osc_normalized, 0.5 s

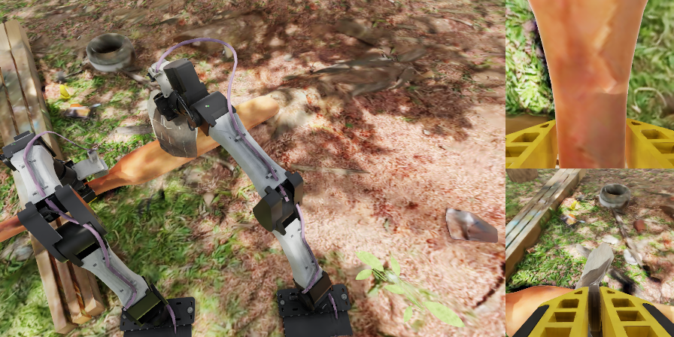R 471 154 371, 68 59 -43, 66 -75 0, 8. L 328 416 165, 19 -13 -97, -83 -54 -9, 47. Camera -158 -41 918, 57 -4 -82, -8 -100 -1

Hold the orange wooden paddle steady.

[-0.002, 0.003, 0.000, 0.000, 0.000, 0.000, 1.00, 0.000, 0.000, 0.000, 0.000, 0.000, 0.000, 0.17]
